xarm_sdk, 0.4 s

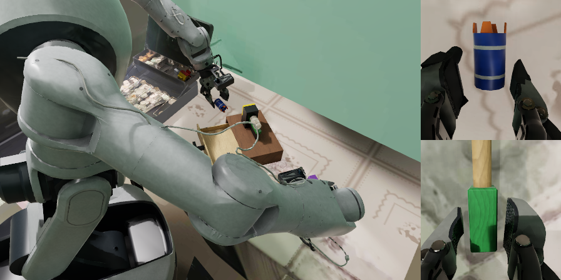R 469 -322 15, 10 43 -90, 99 -8 7, 39. L 438 212 18, 23 -46 -86, -97 -16 -17, 43. Camera 70 -662 844, 24 63 -74, 93 -36 0
right.set_servo_cartesian([469.2, -322.3, 14.9, 175.3, -25.8, 87.3])
right.set_gripper_position(277)
left.set_servo_cartesian([437.7, 211.9, 18.4, -168.6, -28.6, -86.3])
left.set_gripper_position(302)

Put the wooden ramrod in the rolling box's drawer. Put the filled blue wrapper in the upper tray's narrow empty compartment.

right.set_servo_cartesian([469.0, -322.4, 14.1, 175.3, -25.8, 87.3])
right.set_gripper_position(59)
left.set_servo_cartesian([437.5, 211.8, 17.5, -168.6, -28.5, -86.4])
left.set_gripper_position(88)
